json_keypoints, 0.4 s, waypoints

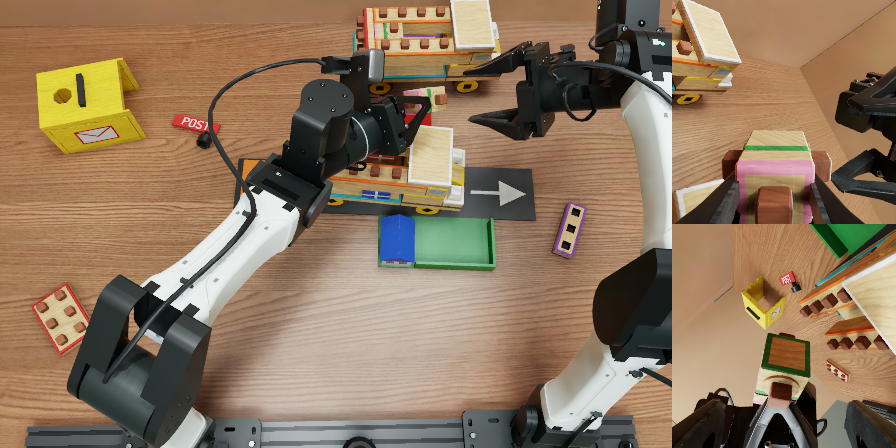R 421 -154 274, 26 82 -52, -69 -22 -69, 61. L 420 -76 256, 57 -78 -26, -43 -55 72, 31. Camera 18 44 908, 34 -2 -94, -3 -100 1
{"right": {"points": [389.9, -252.2, 336.3, 448.4, -145.4, 301.8, 392.7, -163.3, 246.2]}, "left": {"points": [350.7, 16.9, 286.5, 408.7, -90.5, 273.9, 430.5, -62.4, 237.4]}}

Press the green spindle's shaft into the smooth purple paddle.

{"right": {"points": [397.4, -239.2, 318.8, 457.4, -132.6, 285.9, 390.7, -140.0, 240.3]}, "left": {"points": [349.9, 15.6, 286.1, 410.1, -88.4, 268.2, 426.2, -67.6, 241.3]}}
